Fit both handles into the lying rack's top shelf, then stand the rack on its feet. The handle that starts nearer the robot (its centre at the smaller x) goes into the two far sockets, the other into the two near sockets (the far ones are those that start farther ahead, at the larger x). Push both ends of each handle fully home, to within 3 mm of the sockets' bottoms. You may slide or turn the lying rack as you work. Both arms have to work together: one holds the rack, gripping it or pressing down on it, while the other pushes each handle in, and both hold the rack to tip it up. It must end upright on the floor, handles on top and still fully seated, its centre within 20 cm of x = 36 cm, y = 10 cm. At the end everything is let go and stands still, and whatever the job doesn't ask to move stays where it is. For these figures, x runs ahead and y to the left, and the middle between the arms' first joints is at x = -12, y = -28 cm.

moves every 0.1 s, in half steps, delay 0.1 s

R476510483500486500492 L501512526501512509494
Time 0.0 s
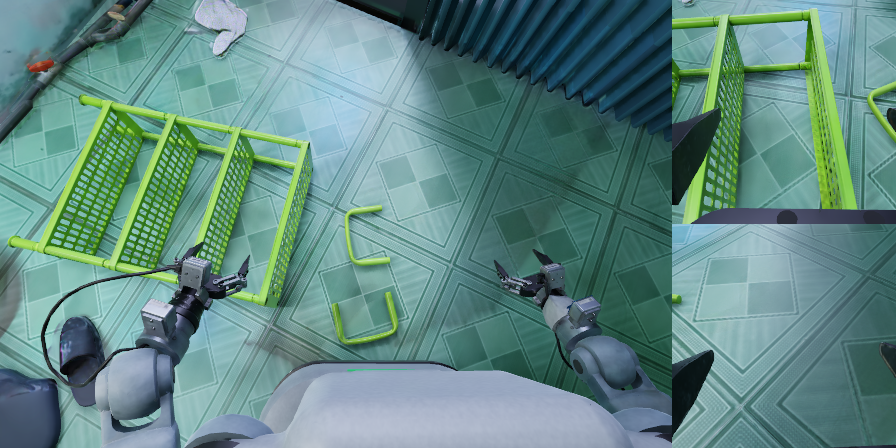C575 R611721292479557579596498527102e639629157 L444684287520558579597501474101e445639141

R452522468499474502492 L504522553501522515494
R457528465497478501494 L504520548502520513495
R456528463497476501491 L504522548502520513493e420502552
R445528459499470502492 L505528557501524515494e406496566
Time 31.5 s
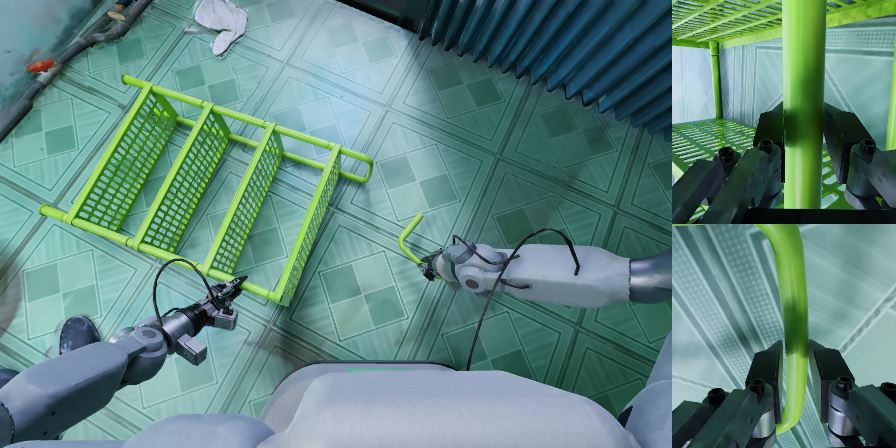C575 R563760290480596517436500423017e644628262 L442734274547568556478570433022e387596209

R576510459497474497490
R572510460498476499490
R572510458498476499490
R576510461497474497490
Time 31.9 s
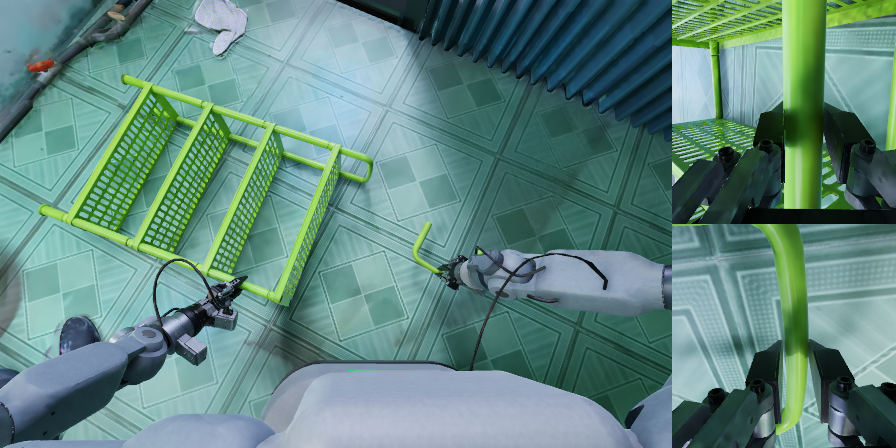C575 R576761283476596513452500412017e650620259 L442734274547568556478570433022e387596209

R577510462497474497490
R577510464499476497490
R578512460499476497490
R576510459496476499490
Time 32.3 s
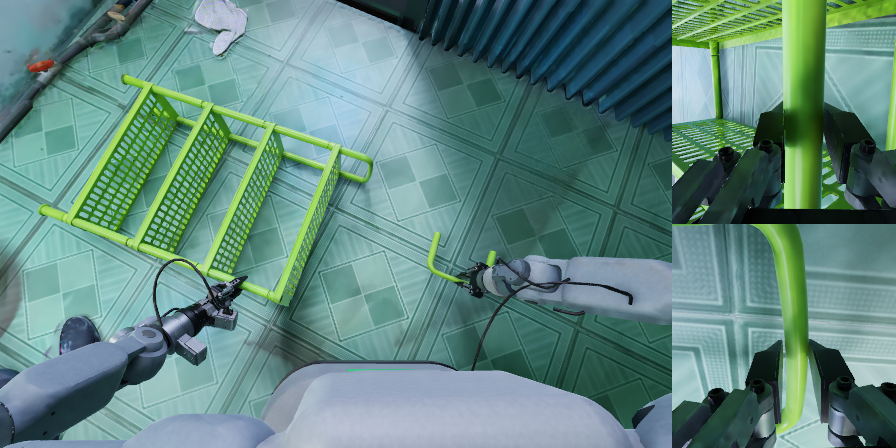C575 R591763277475596509472501404017e655613254 L442734274547568556478570433022e387596209

R578510460496476499490
R579510465499476497490e516484472
R578510460499476497490e516484474
R576510461497476497490
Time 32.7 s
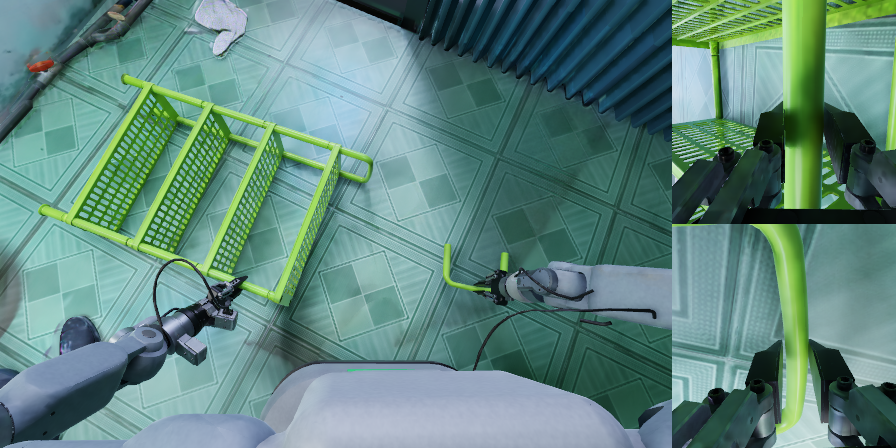C575 R603763272474596504488501401017e658610250 L442734274547568556478570433022e387596209

R566528464497480497490
R557544472498484499490
R537550475496490499490
R522548480e472526543
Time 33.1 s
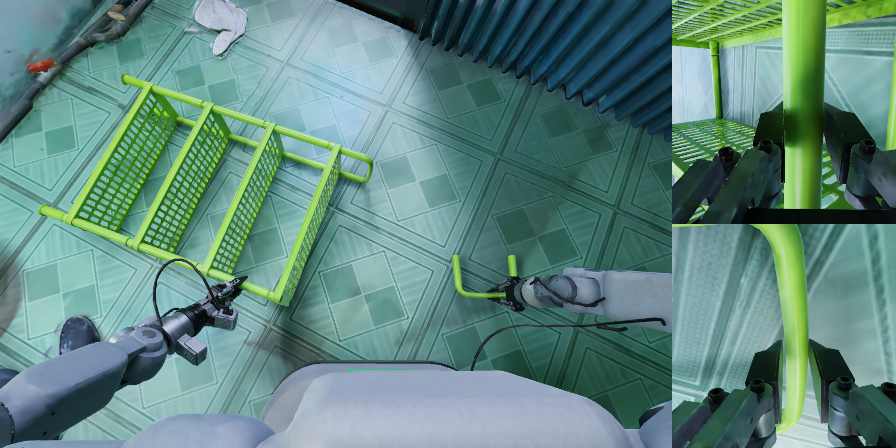C575 R614769267473596501501501400017e658610250 L442734274547568556478570433022e387596209

R507528488498498499514e479516535
R509512486499498497514
R510504491499500497511
R506502489
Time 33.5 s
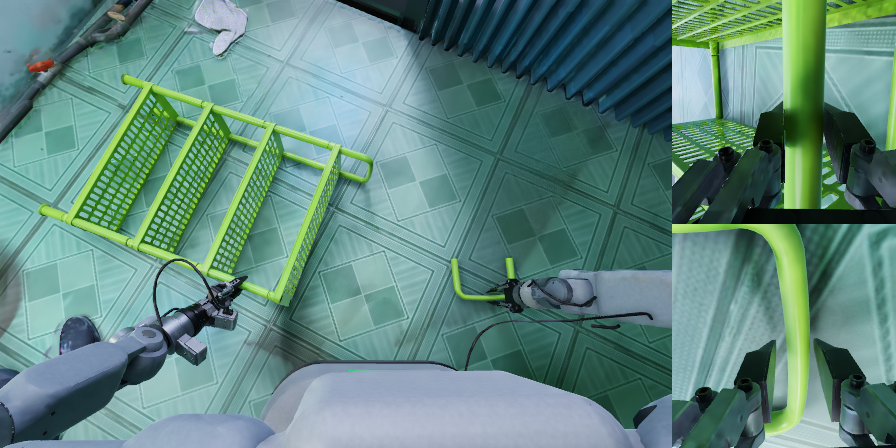C575 R615773267474597501502501400027e655613254 L442734274547568556478570433022e387596209

R504502489
R504502489
R503502492
R502496494499500485500
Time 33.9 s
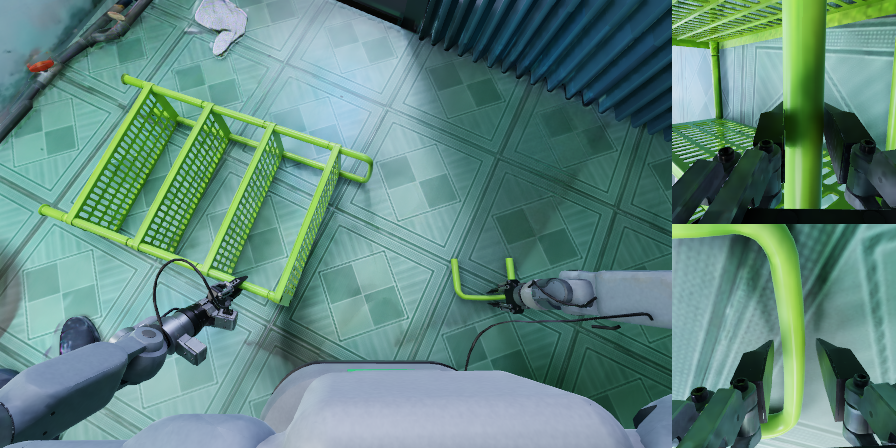C575 R615774266474597500502500400029e655613255 L442734274547568556478570433022e387596209

R503492497500500470500
R485486499501498468500
R485488499501498468500e468504548
R485492499501498468500e460514553
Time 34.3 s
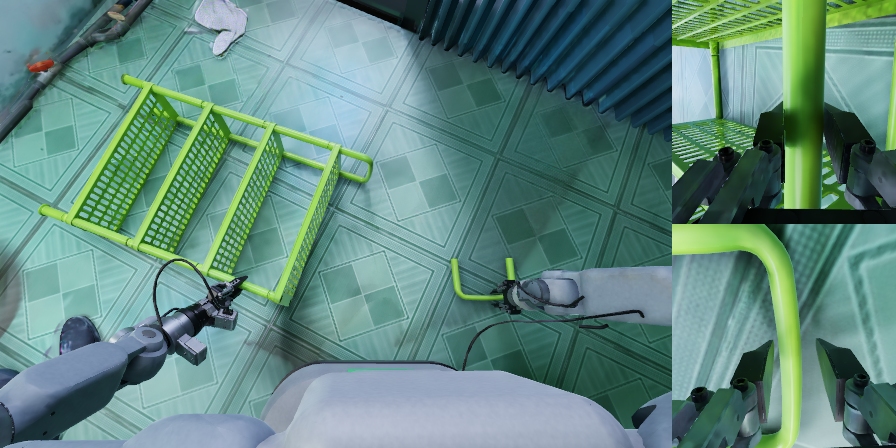C575 R617773266496600500501500400029e652613259 L442734274547568556478570433022e387596209

R491496497500498466500
R491498495500498466500
R484500503501498468500
R483500507503500469500
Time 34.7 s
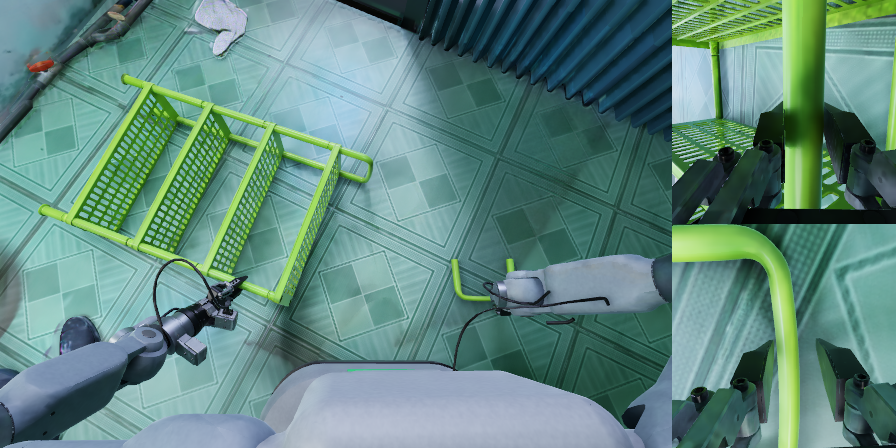C575 R618772265525597500502499400029e638618272 L442734274547568556478570433022e387596209

R485500505503500467500e338516625
R503498510503494463500e309512616
R513498511501492462500
R510506512501494479500
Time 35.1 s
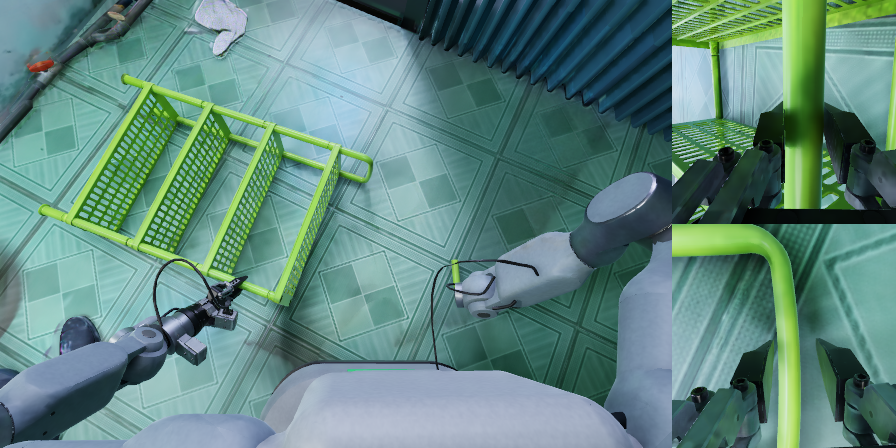C575 R615772264545589499500500400029e614623288 L442734274547568556478570433022e387596209

R505516510502496494500e433510516
R510512501501500498471e444502514
R504504506501496498471
R508476507501498498481
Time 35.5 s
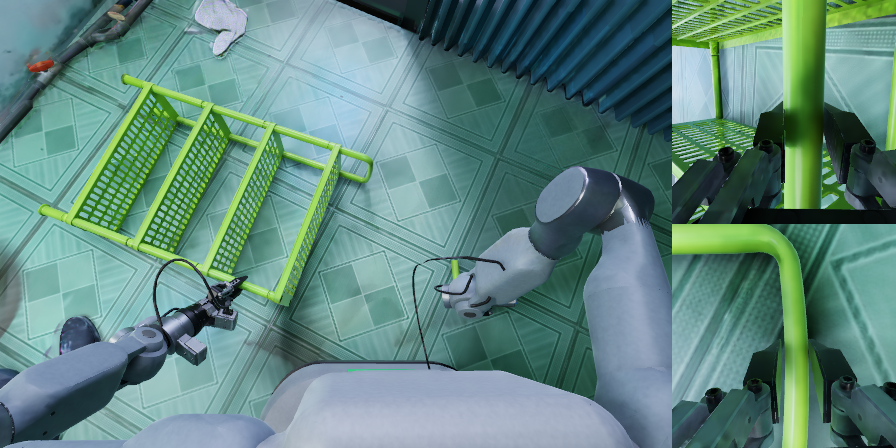C575 R616774265550587501502500400017e598623293 L442734274547568556478570433022e387596209

R504454501501500498484e481458519
R502428501500500500484e479434524
R499414502500498500484
R502442501
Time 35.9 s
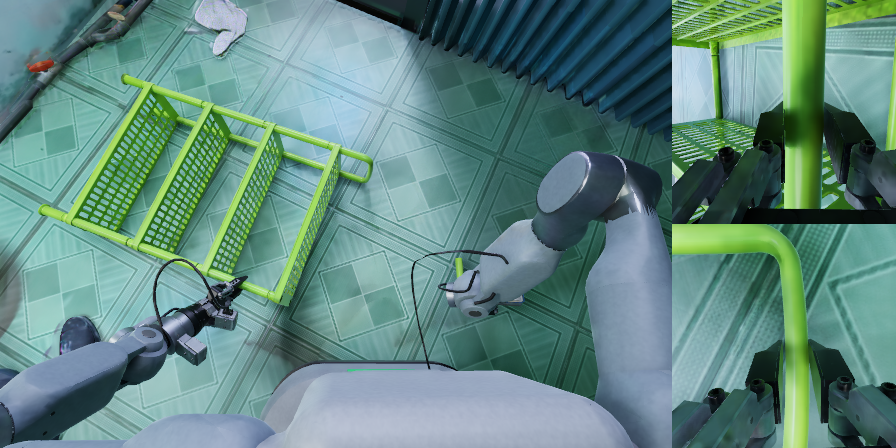C575 R616761266550587501502501400017e596616296 L442734274547568556478570433022e387596209

R501480496
R503498497
hold
hold
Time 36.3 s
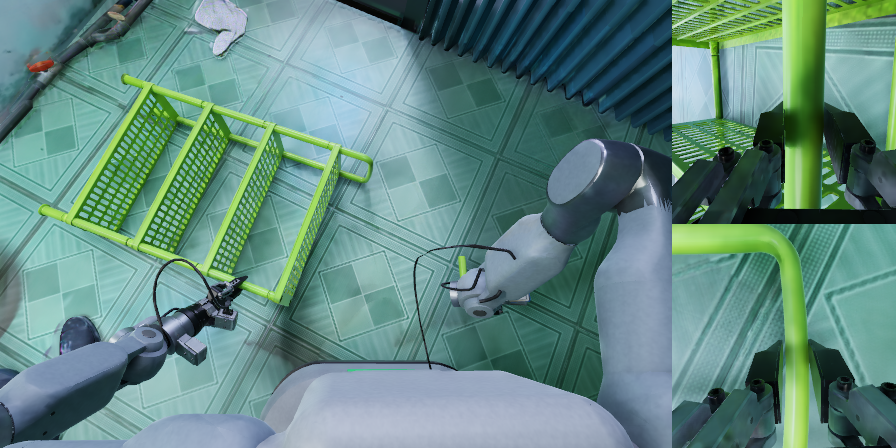C575 R616759266550587501502500400017e596611297 L442734274547568556478570433022e387596210

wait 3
R474486489492492510490 L500478500
R449474477484484522490 L500458500
R460478481488488517490 L508462501
R462478482486488514490e483462507 L518482492
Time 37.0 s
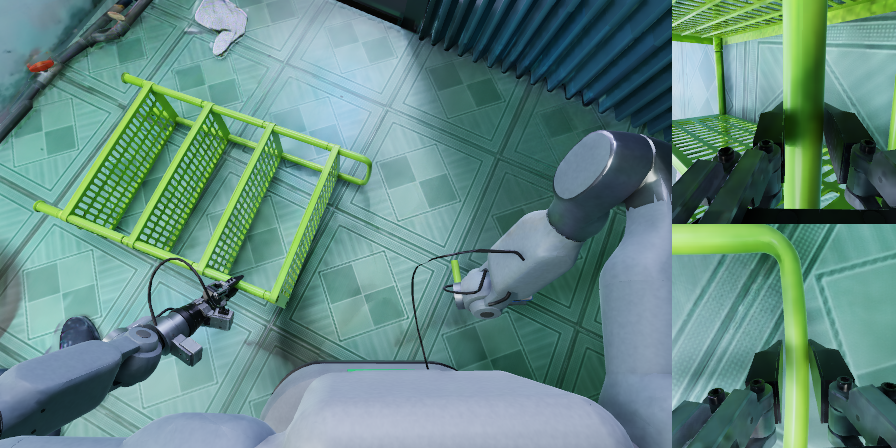C575 R611756263542591499508495400017e596606298 L440730275546569556477570432022e387591213

R445474476482484521490e485456507 L522494480
R459478485488488515490 L519494483
R462478482488490515490 L521494478
R446474474484484522490 L524496468499498497490
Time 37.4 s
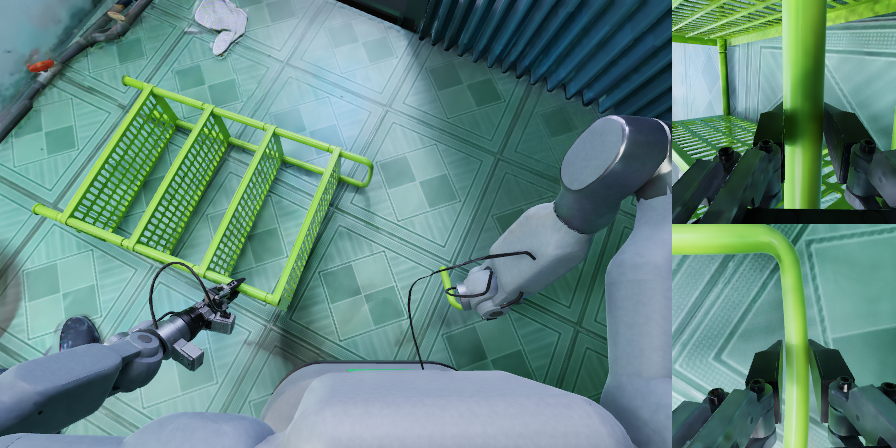C575 R602752259532595493518487403017e594599299 L441728272546569556477570433022e387589214

R461478484488488515490e520472497 L525496473
R464478483488488515490e530474494 L529496468
R436476477483486524490 L532496458499498497490
R443480486487490519490 L528496463
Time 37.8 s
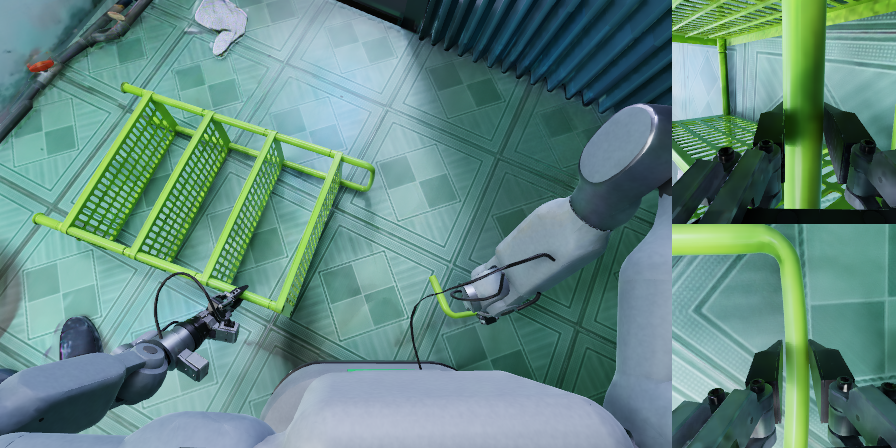C575 R594748255521597486530479407017e597593298 L444729267545569557478570432022e388589214

R449478488489488517490e528480493 L531496462
R435474479483484524490e538478490 L532496458501498498490
R446480485487490519490 L530496464
R446480491489488517490 L531496467
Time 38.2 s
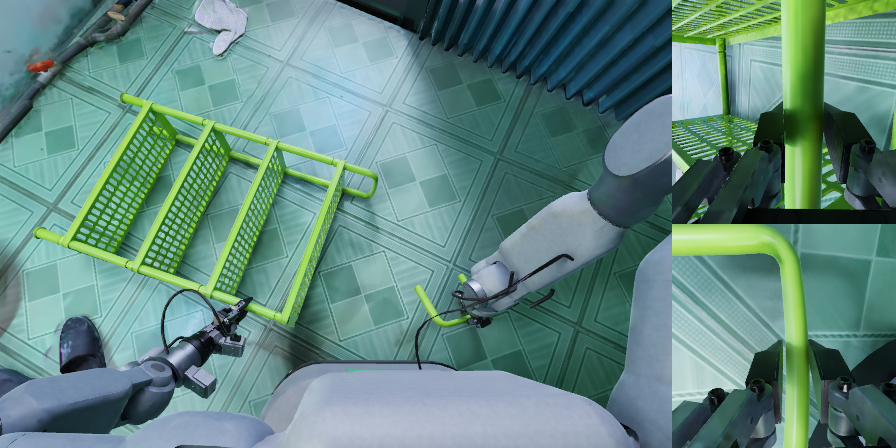C575 R585743250510597477542475413017e601588297 L448729260543569557479570432022e387590214

R435472479485484524490e520484492 L529494466499498496490
R448478486489488517490e529492491 L527494472
R446482485488490517490 L524496475
R430478477482484526490 L523496477
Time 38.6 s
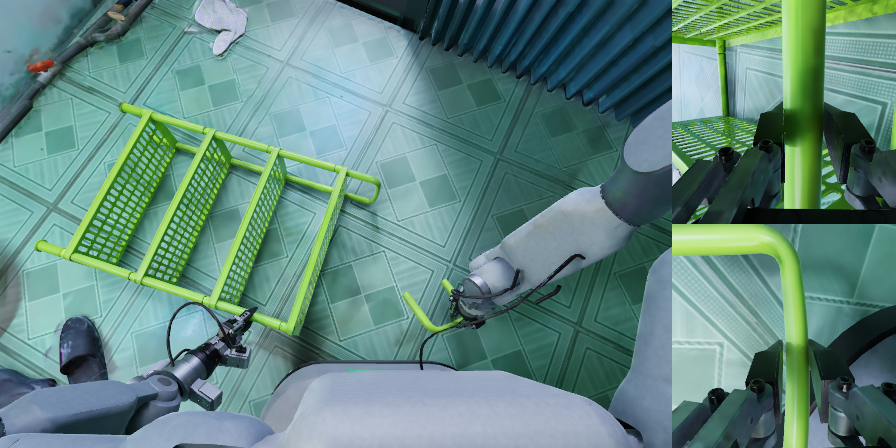C575 R576739246501595468553472419017e604585296 L451729254543569558480570431022e387591214

R450486493489488517490 L521494482
R451500495490488516490e516520497 L521494484
R434506483485484524490e517538500 L519494481501498498490
R419510477481482529490 L518494485
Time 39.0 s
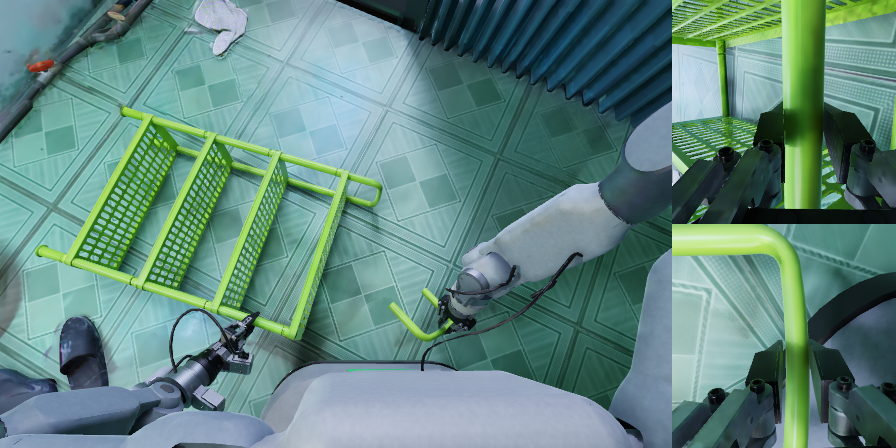C575 R567737242493590458564472429017e604587296 L452729251543569558480570431022e387592213

R423512477479480529490 L515494493
R423514479481480529490e495562502 L513506498
R425516479482482527490e501568498 L513516498
R421514478480484527490 L509520499
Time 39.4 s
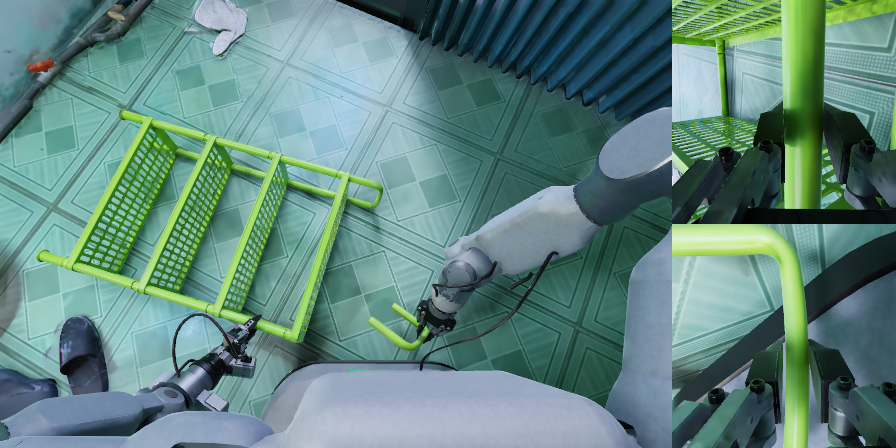C575 R553739236483580443579477443017e603597297 L453730250543569559481570431022e387593211

R422514480481482529490 L506518500
R423514479481480529490 L506512502
R425514477482480527490 L505506504
R423514479482482527490e490592481 L505502504
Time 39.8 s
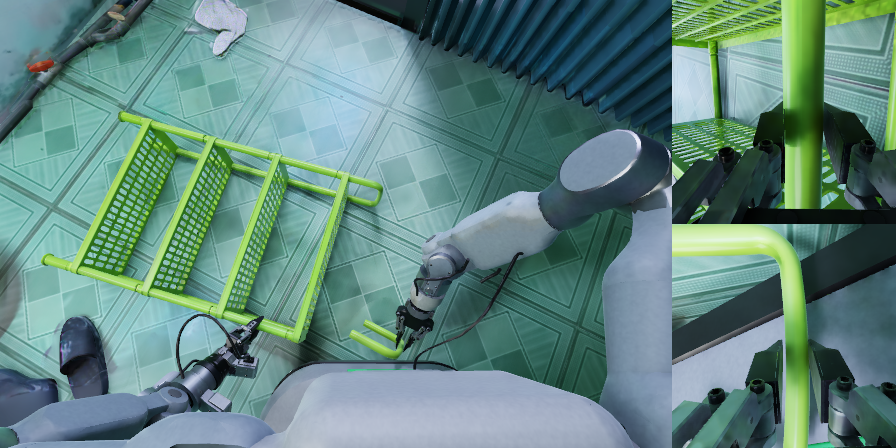C575 R538741229477565427590487459017e598613296 L454733249543569558481570431022e387597208

R423514479482482527490e497602471 L505500504
R422518487485488524490 L504500501
R431522497489492517490
R444522501492494512490e487570470
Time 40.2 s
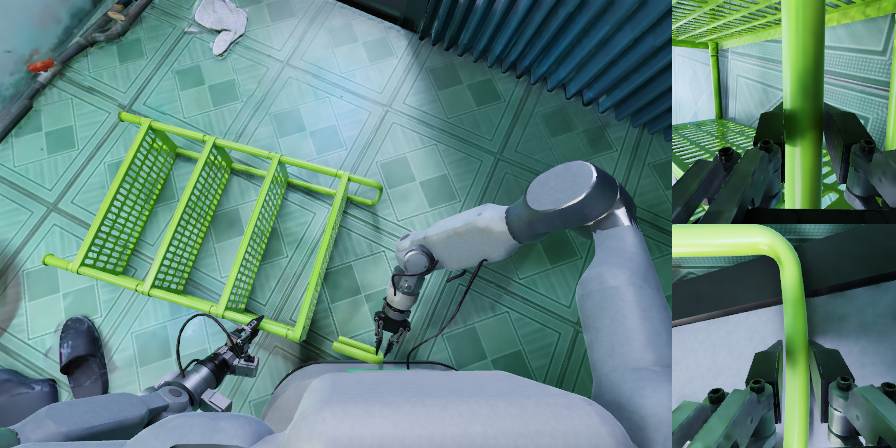C575 R526744225477552418596497471017e594629292 L454733250543569558481570431022e387597208

R457518502495496509490e505564468
R458514504497502508490
R468512507
R476510508e505532481
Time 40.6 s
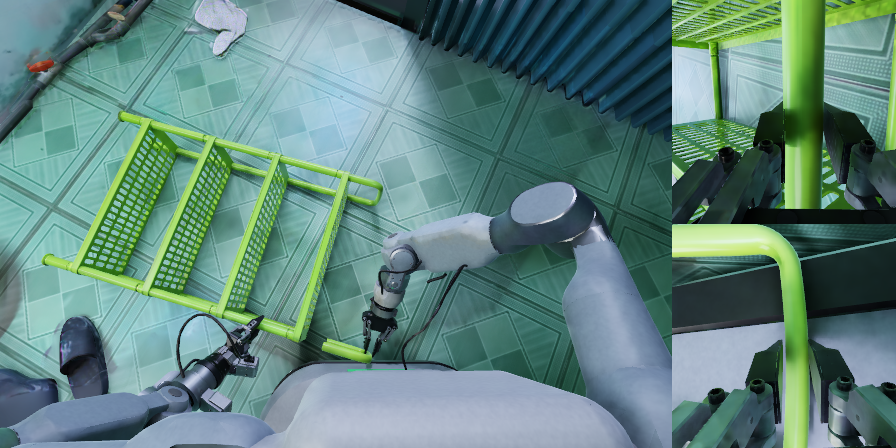C575 R521748225477550416596499473017e593638288 L454733250543569558481570431022e387597208

R478506507e513534477
R476506506
R478506507
R481506506
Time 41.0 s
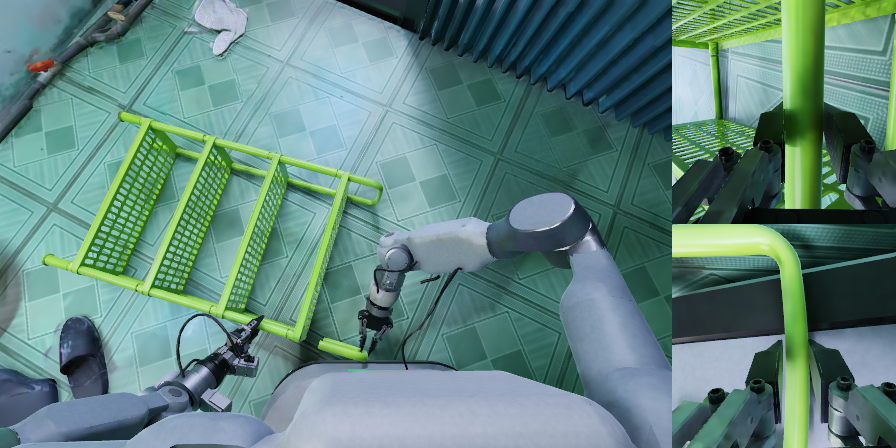C575 R519750226477550416596499473017e594643285 L454733250543569558481570431022e387597208

R479504505e502522484
R482502504e506524483
R483498505
R490498505
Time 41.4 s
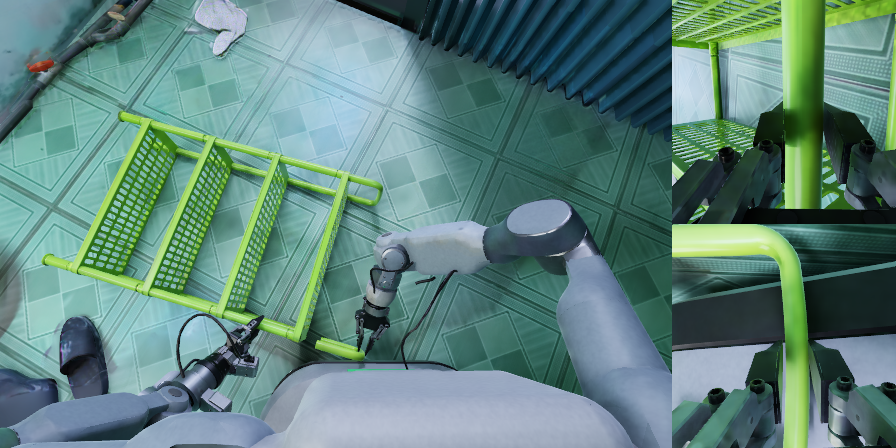C575 R517751225477549416596499473017e593645283 L454733250543569558481570431022e387597208

R492498505
R494498506
R492496504
R495498502
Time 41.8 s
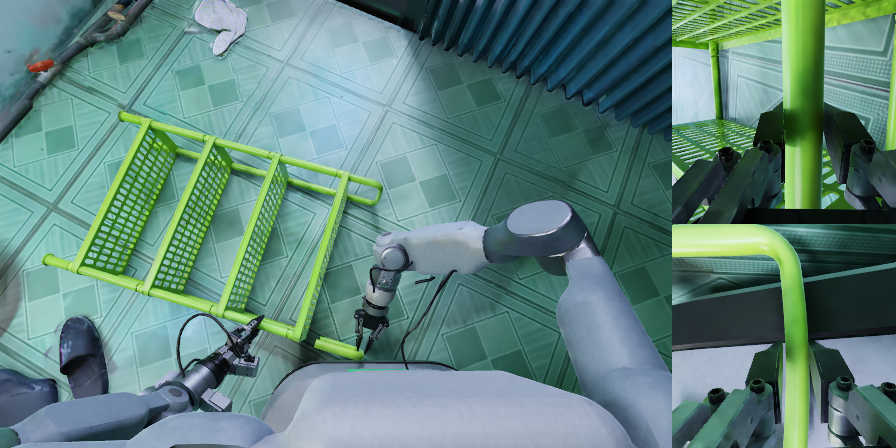C575 R516751226476549416596500473017e593645283 L454733250543569558481570431022e387598208

hold
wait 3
R485500505
R473500511
R460498516
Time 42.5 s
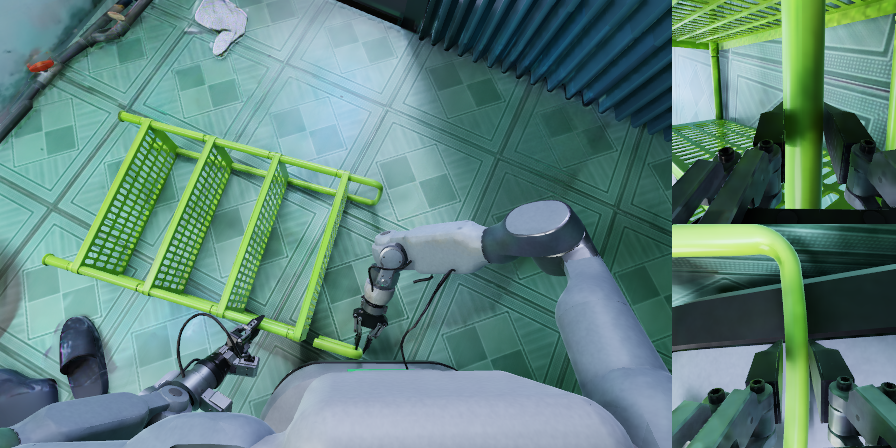C575 R515751227476549416596500473017e592646282 L454733250543569559482570431022e387598208

R462500516e477522487
R468502512e485524484
R469502508
R475500506
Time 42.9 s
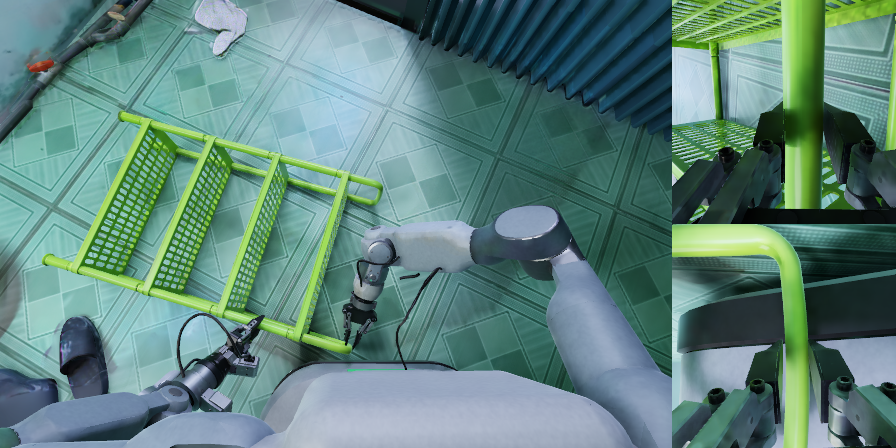C575 R508751229476549416596500473017e588649281 L454733250543569559482570431022e387598208

R476500506
R476500506
R475498506e488516487
R477496505e492518487
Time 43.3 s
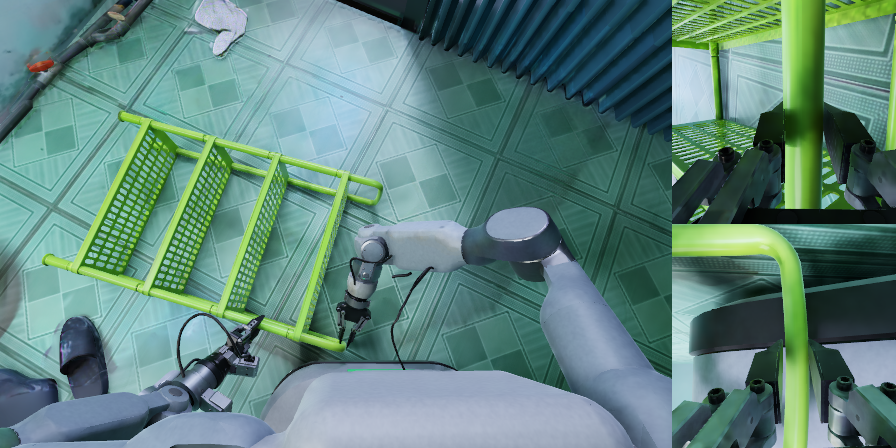C575 R505752231477550416596500473017e585650280 L454733250543569558482570431022e387598208

R475496504
R477496505
R475494504
R477494505
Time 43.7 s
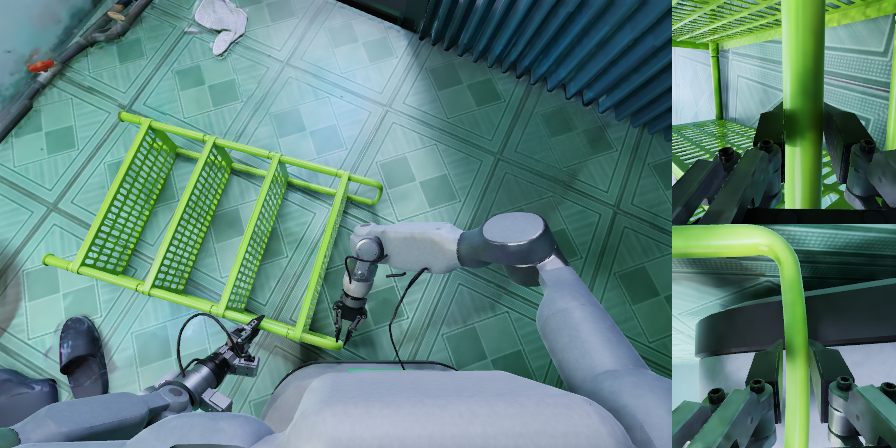C575 R503752231477550416596499474017e584652279 L454733250543569558482570431022e387598208

R482494504500502506490
R484492503500502511490
R487490502499502504490
R487490500495502496490
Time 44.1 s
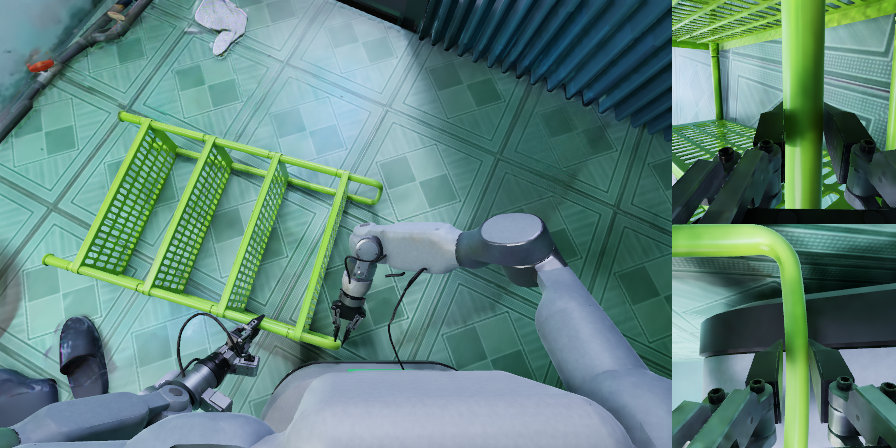C575 R502752231476550416596501473017e583653278 L454733250543568559482570431022e387598208

R487492502496500492490e488508493
R487492502496502492490
R485492501499502502490
R485492501501502509490
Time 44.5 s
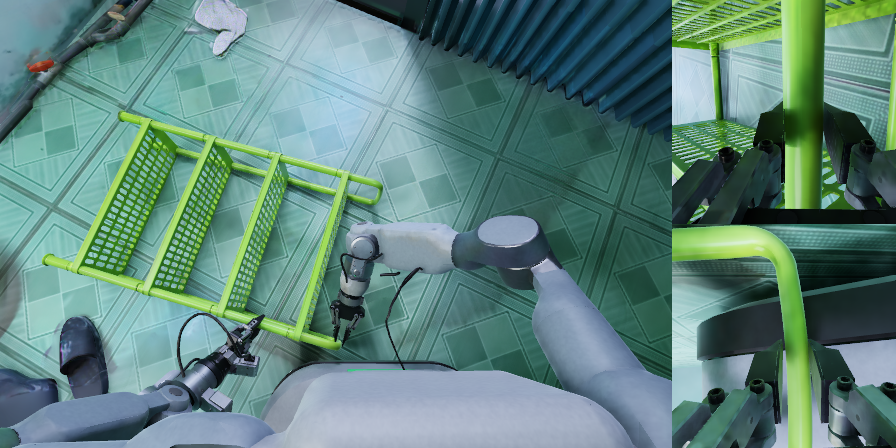C575 R502752231480549415597496474017e582653278 L454733250543568559482570431022e387598208

R487492502499502508490
R487490500
R487492502
R487492502
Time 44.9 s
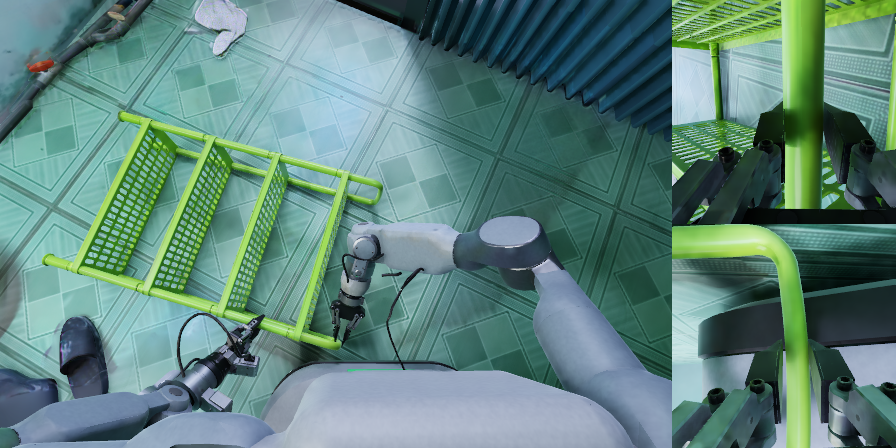C575 R502752231478549416597498474017e582654277 L454733250543568559482570431022e387598208

R487490500
R487492500
R487492500
R489492500
R489492500
R489494500
R489494500
R491494501
R491494501
R489494500
R491494501
R491494501
R491494501
R491494501
R491494501499502502530
R491494501499502502530
R494496500502500501524
R511508500503498497507
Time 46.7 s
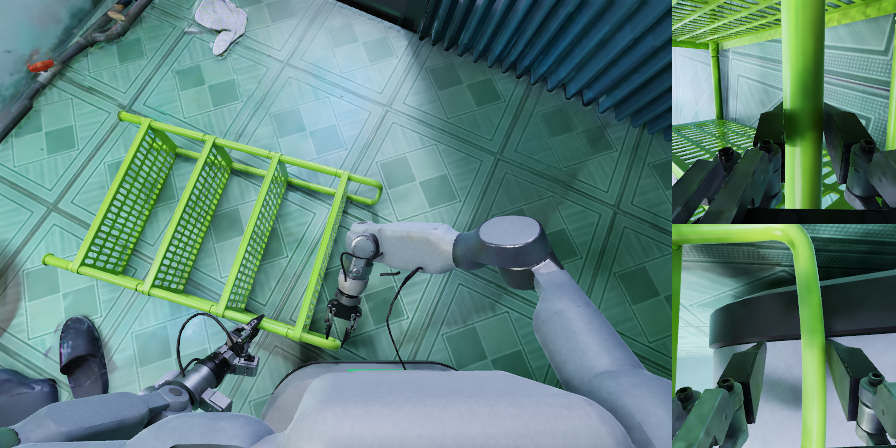C575 R499750232475548416596500472041e582654277 L454733250543569559481570431022e387598208

R515510499
R513510498
R511508498
R517492523
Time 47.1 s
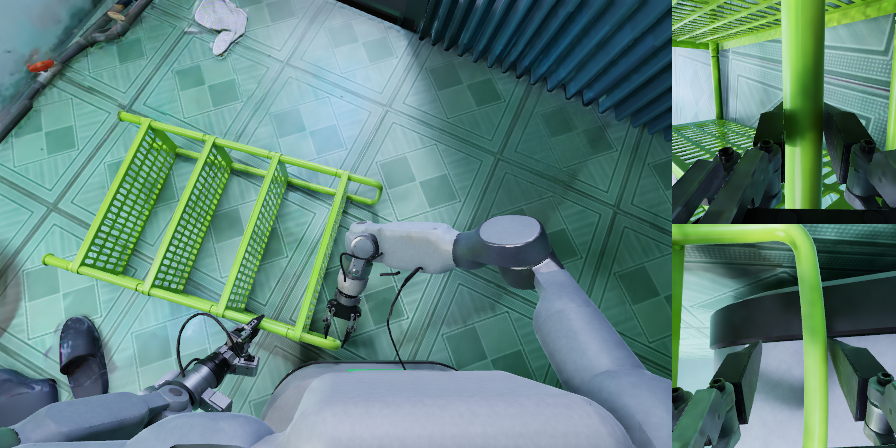C575 R499750232476549416596500472044e582653278 L454733250543569559481570431022e387598208

R521476548
R519466566
R507476547
R504466561502506501500
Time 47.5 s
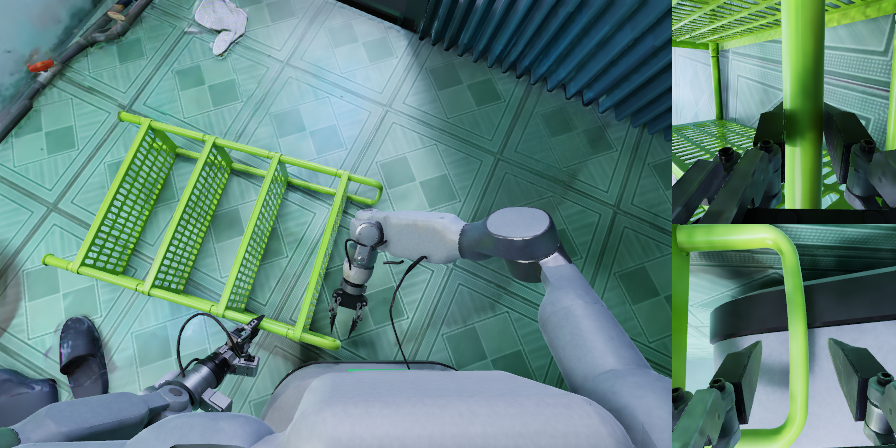C575 R503746240477549416596499473044e585649281 L454733250543569559481570431022e387598208

R507448581503510499500
R496440600510524495506
R480438591513532494506
R476436579513534494509
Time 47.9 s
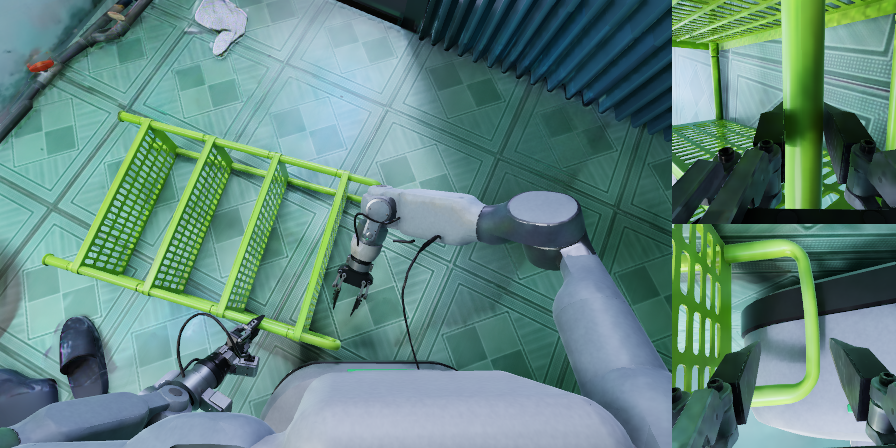C575 R503737257467554423591496459049e593641286 L454733250543569559481570431022e387598208

R475434576513534494506
R477434577514534497508
R476434579514534497505
R476434579513534494507
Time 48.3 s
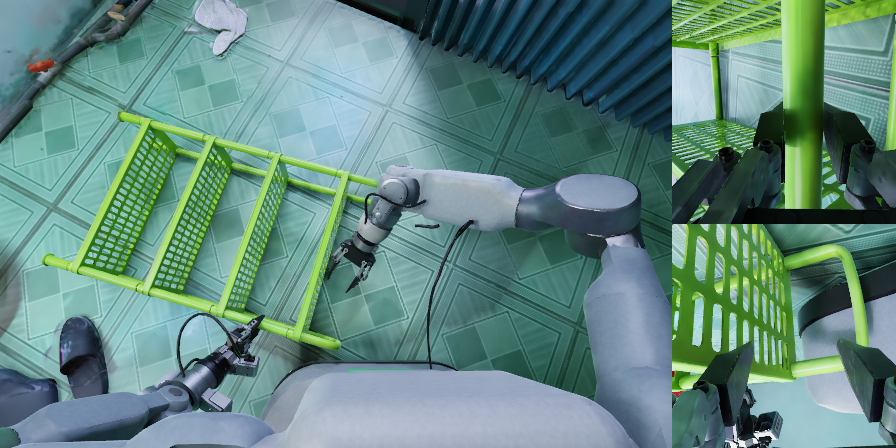C575 R500727271454562436579496439056e604632288 L454733250543569559481570431022e387598208

R476432579513534494505
R476432579513534494507
R478434579513534494505
R478442573515530495507
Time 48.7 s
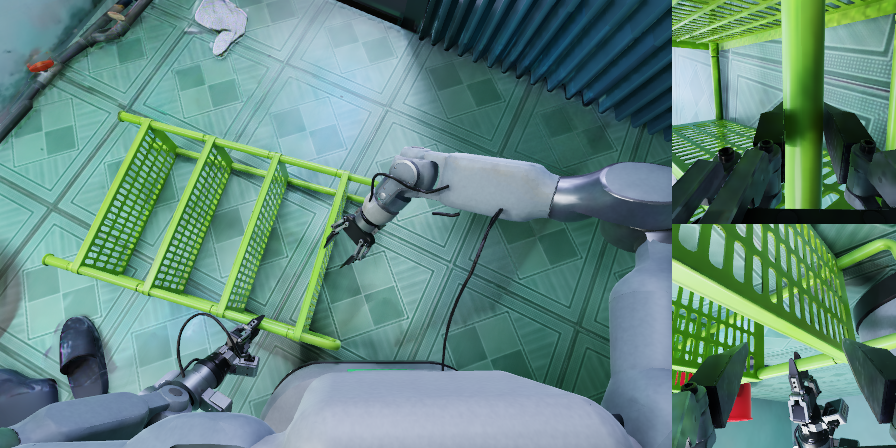C575 R497716288445570455561497421064e613623289 L454733250543569559481570431022e387598208

R480452567512528496505
R483464547510520497500
R483486553510522497500
R481500565510528495500
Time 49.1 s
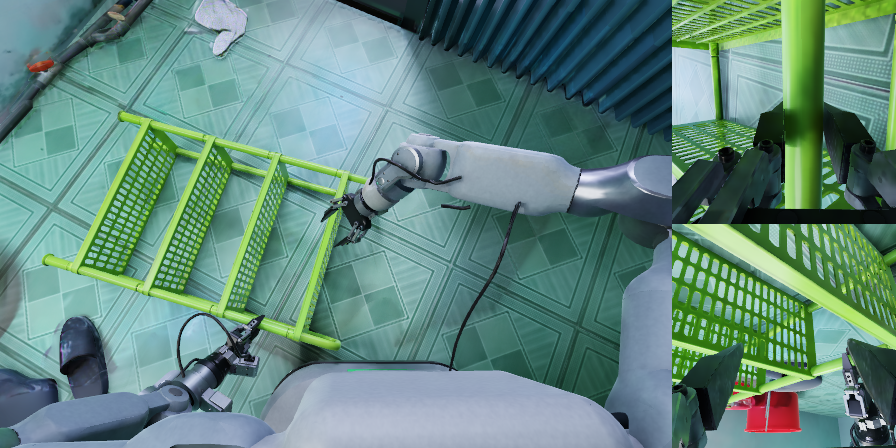C575 R494709300441576472545501411069e616618289 L454733250543569559481570431022e387598208

R487504548508522496500
R485506548508520496500
R482510562510528495500
R482504549508522496500
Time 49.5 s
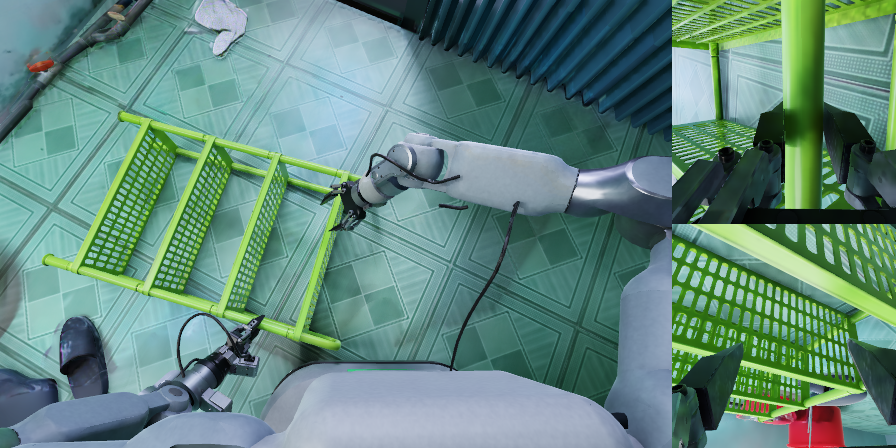C575 R492711312441580487528506404069e615619289 L454733250543569559482570431022e387598208

R486506546508520496500
R483510564510528495500
R484508550508522496500
R484508550508522496500
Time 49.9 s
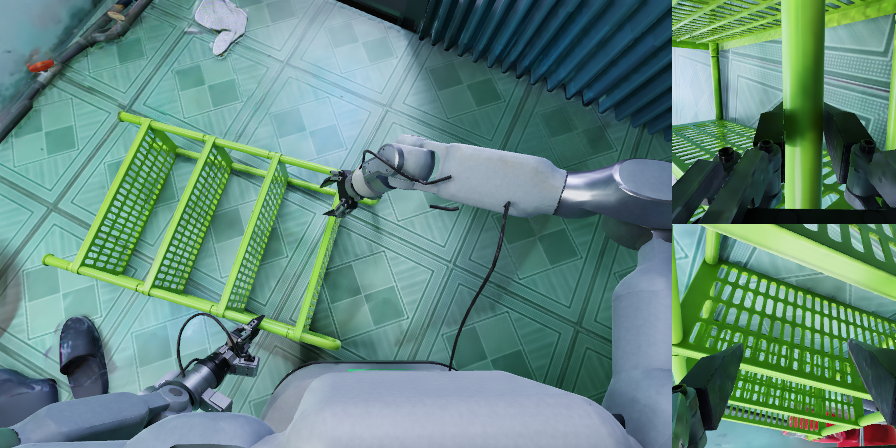C575 R490714323443582503512511401069e612622289 L454733250543569559482570431022e387598208

R483510564508528495500
R484506550506520496500e473502510
R485506548508520496500e471498511
R493512555511522493500
